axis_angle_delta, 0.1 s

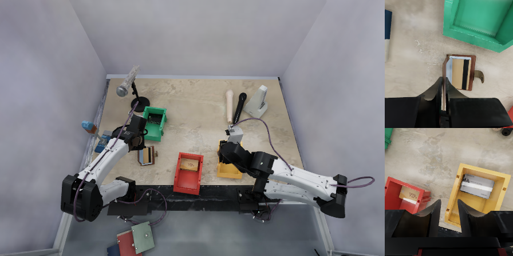R 165 -129 148, 72 27 -64, 22 -96 -16, 33. L 217 281 87, 44 18 -88, 14 -98 -13, 3. Camera -161 20 962, 48 -1 -87, 0 -100 1

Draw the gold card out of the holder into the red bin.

right position: 0.8 4.2 2.0; rotation: 0.78 -0.62 0.10 3.9; gripper: 3.1
left position: 0.0 -0.3 -0.5; rotation: -0.85 -0.14 -0.51 3.2; gripper: 0.0
